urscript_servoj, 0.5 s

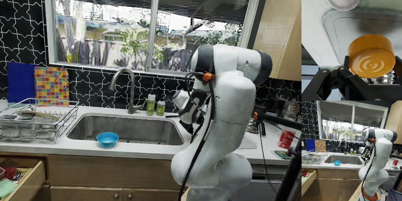R joints -46 -5 -10 -139 -66 127 119, 165 -502 76, -48 -57 -67, 77 -64 -1, 70. Camera -100 486 513, 58 -76 -28, -77 -63 11
servoj([-0.8003, -0.0847, -0.1737, -2.4316, -1.1550, 2.2165, 2.0798])
rq_move(52)

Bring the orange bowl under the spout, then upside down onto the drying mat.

servoj([-0.7935, -0.0876, -0.1860, -2.4316, -1.1590, 2.2188, 2.0817])
rq_move(166)
